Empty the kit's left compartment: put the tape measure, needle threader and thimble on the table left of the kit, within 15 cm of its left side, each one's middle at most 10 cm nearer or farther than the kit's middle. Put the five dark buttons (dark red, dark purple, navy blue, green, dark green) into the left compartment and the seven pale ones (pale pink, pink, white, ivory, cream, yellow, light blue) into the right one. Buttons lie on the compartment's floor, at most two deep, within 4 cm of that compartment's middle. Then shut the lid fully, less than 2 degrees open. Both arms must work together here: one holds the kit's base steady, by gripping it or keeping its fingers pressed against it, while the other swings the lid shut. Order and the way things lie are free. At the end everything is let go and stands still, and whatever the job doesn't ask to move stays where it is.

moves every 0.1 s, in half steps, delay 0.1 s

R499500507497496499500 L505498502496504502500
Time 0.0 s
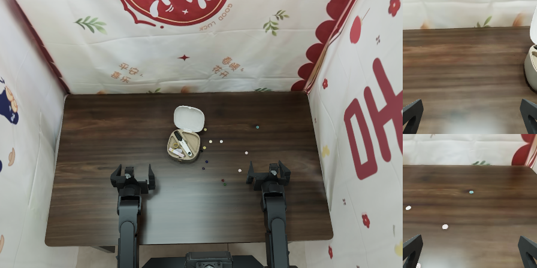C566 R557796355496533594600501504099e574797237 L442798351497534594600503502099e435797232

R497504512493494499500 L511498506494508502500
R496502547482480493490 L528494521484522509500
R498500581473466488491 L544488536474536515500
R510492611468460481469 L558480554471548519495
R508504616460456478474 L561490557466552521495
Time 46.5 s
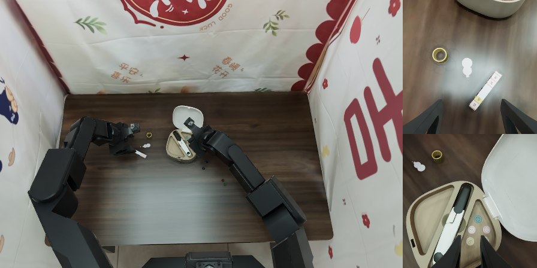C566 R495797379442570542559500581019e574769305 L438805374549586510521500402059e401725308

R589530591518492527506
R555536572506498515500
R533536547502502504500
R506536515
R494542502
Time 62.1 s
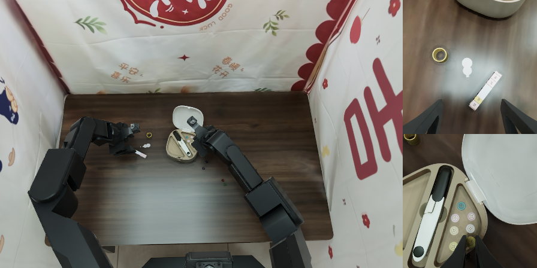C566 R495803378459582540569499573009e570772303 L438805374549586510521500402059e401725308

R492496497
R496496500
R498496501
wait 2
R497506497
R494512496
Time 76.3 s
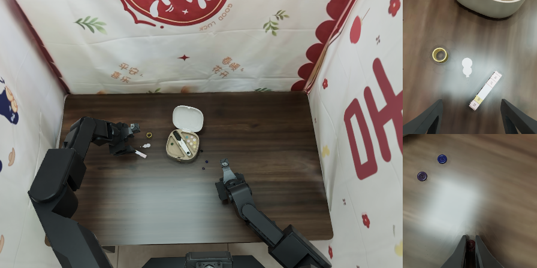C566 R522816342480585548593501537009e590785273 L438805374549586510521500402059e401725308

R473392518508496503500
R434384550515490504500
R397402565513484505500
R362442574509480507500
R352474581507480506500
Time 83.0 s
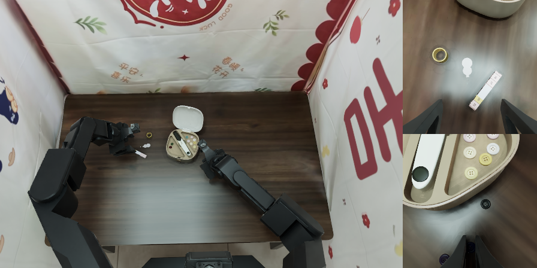C566 R504816362462583542574499567009e584775294 L438805374549586510521500402059e401725308

R508510494
R508492494
R507474495
R501438497
R497404503
R479402513508496508500
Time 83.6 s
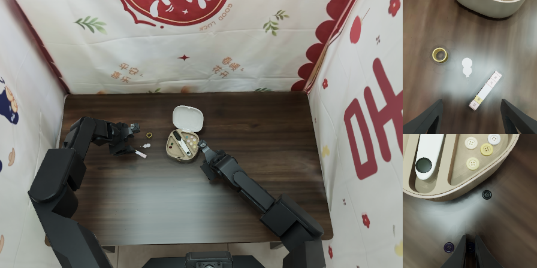C566 R505812359466586537575501566009e583775296 L438805374549586510521500402059e401725308

R476416525509496507500
R434430539509494505500
R393434550509490505500
R358456554507486506500
R364486549506486504500
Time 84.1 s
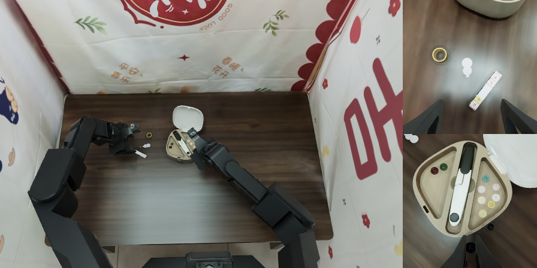C566 R487798367459582540571501571009e574771303 L438805374549586510521500402059e401725308

R424520535
R469526524
R491516515
R499506513
R497494508
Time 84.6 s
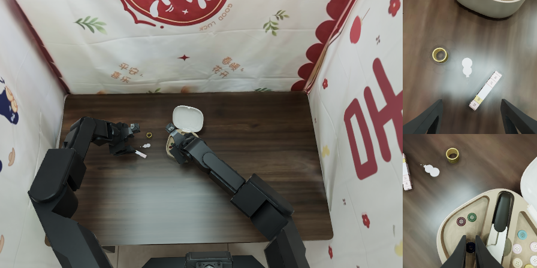C566 R477805372459583538570502572009e561768308 L438805374549586510521500402059e401725308

R495488504
R493484505
R493484505
R493484505
R493484505
R493484505
R495486504
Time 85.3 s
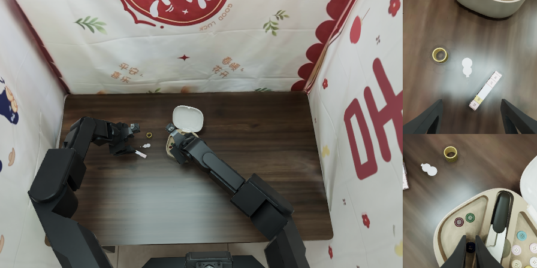C566 R477805372459583539570501572009e561768309 L438805374549586510521500402059e401725308

R496492502
R497496499
R497496499
R497496499
R498496501
R498496501
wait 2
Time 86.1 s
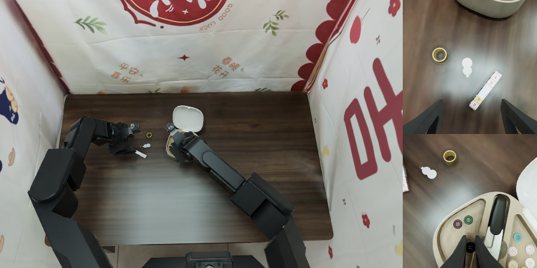C566 R477804373459582539569500572009e561767309 L438805374549586510521500402059e401725308

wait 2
R492508501
R486518504
R492518501500498500512
R505516502497500497512
R513514505497504497508
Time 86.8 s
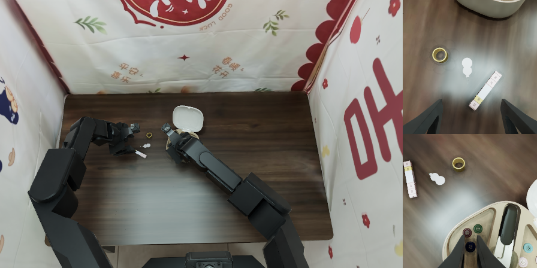C566 R473804372457581540568500574018e559767309 L438805374549586510521500402059e401725308

R514512507
R510510504
R510510504
R509494505
R508480503
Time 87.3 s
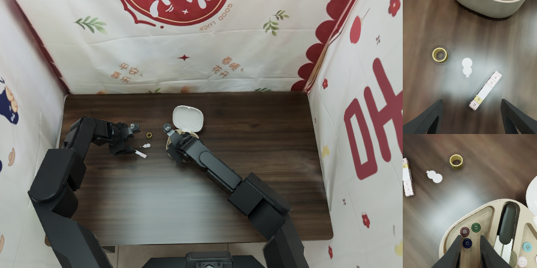C566 R474805372458582539568500573019e559767309 L438805374549586510521500402059e401725308

R514464498
R521458489
R562476461502504504500
R614504441500512500500
R636538422497512497506
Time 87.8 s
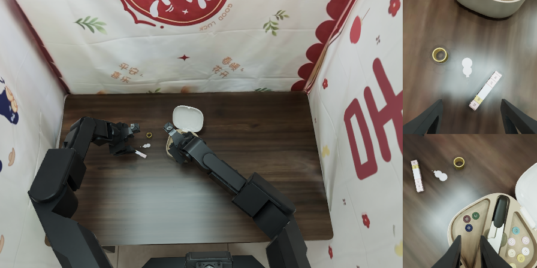C566 R483797367460582541570499571019e566769306 L438805374549586510521500402059e401725308

R624550413495508498506
R578540443
R543538469503504501500
R521542489
R512550488
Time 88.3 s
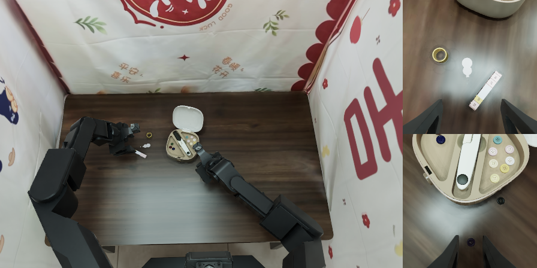C566 R500808355462583542574499568024e584776294 L438805374549586510521500402059e401725308

R509544492
R510538493
R508526494
R509520492
R509516490
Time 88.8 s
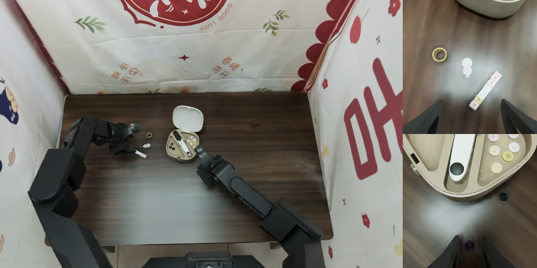C566 R501813356463583542574499567024e584777292 L438805374549586510521500402059e401725308

R507514491
R505514491
R505514491
R505512491
R503506497
hold
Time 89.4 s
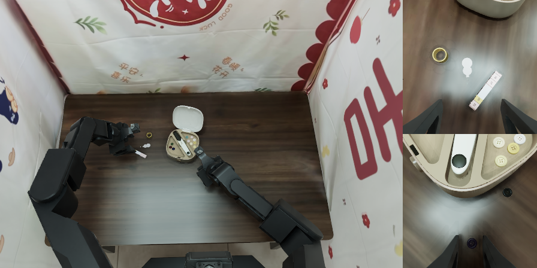C566 R501814355463583541574500567024e584778291 L438805374549586510521500402059e401725308

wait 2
R503504501
R504508500
R504512500
R504514498
R504514498
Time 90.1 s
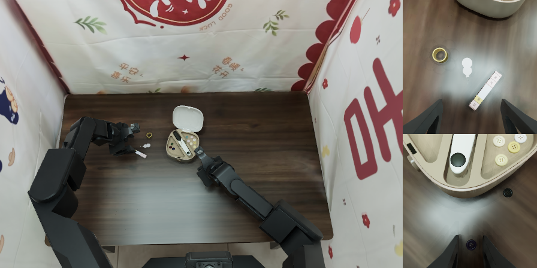C566 R502815355463583542574500567024e584778291 L438805374549586510521500402059e401725308

R503512497
R503510497497500499494
R502512495497500499494
R503510497497500499489
R503510497497500499493
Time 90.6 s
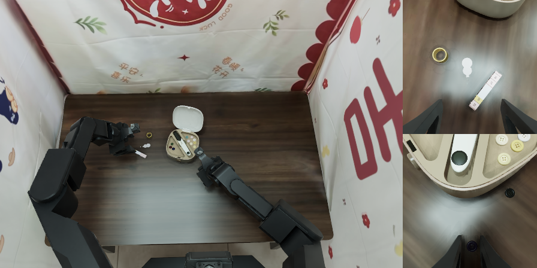C566 R501816355462583542574500568017e584778291 L438805374549586510521500402059e401725308

R504510498497500499493
R506508498
R506506498
R506504498
R506482498
R506460498
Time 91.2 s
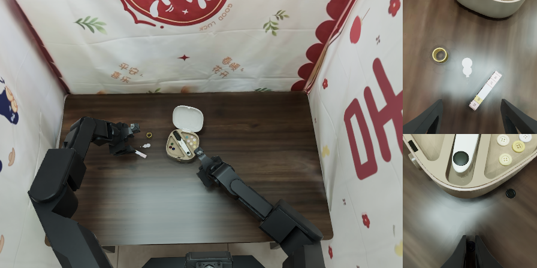C566 R502816354463584540574500568009e584777292 L438805374549586510521500402059e401725308

R491420508
R477392516504498505500
R426384547510492509500
R389396567511490511500
R359444562507488510500
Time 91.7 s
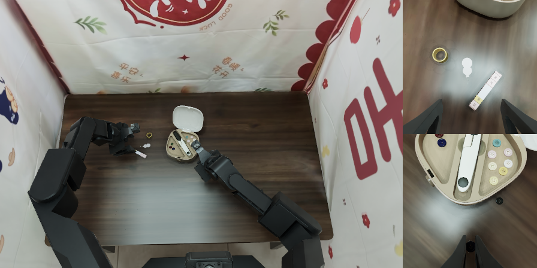C566 R497803358464585539573499568009e580774297 L438805374549586510521500402059e401725308

R366486557505490507500
R422524537500494500500
R460528524
R487516514
R497508512
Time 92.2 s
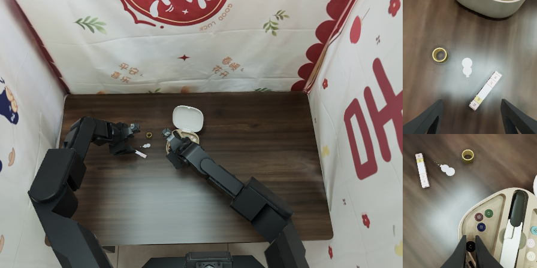C566 R475804367459583539569500572009e561770307 L438805374549586510521500402059e401725308

R494494507
R493488503
R491486504
R491486504
R491486504
R490484502
R491484504
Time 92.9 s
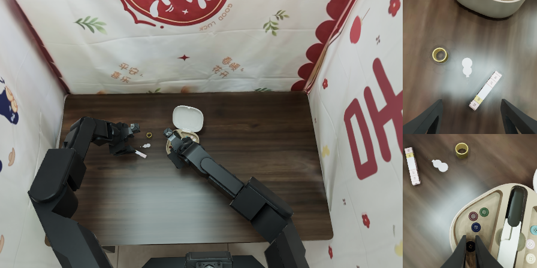C566 R475805368459583539569500572009e561770307 L438805374549586510521500402059e401725308

R492488501
R493492499
R495496498
hold
hold
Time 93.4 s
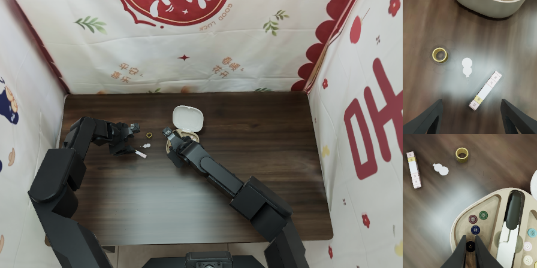C566 R474803368459582539569500573009e560769307 L438805374549586510521500402059e401725308

R496508500
R494518501
R497516497497500499512
R503516497497502499512
R506510499497502499508
R506510498
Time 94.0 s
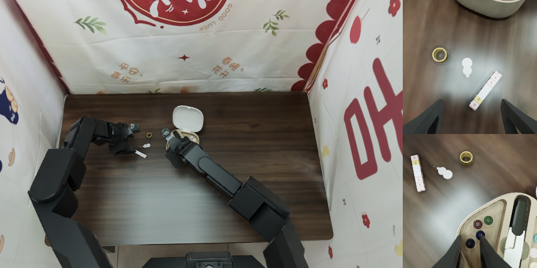C566 R473804368457581540568500573019e559769307 L438805374549586510521500402059e401725308

R506510498
R506510498
R504494500
R504478500
R507466501501496502500
R510456504503494503500
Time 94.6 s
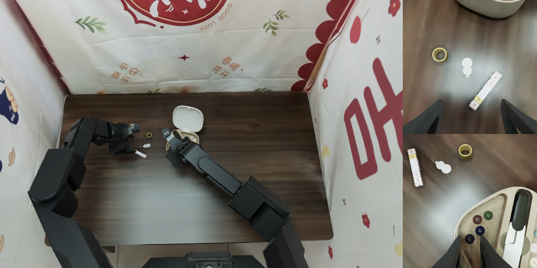C566 R473804366459583537567501574019e562768308 L438805374549586510521500402059e401725308

R544462516504484500500
R575478522503474501500
R624494541502474495505
R635498540501470493505
R618504541502474495500
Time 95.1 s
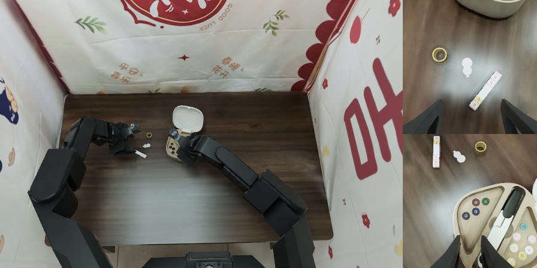C566 R486799367449583523542501591022e572763311 L438805374549586510521500402059e401725308

R604516536500478496500
R573524523498488494500
R552528519498498494500
R525528509
R521530508
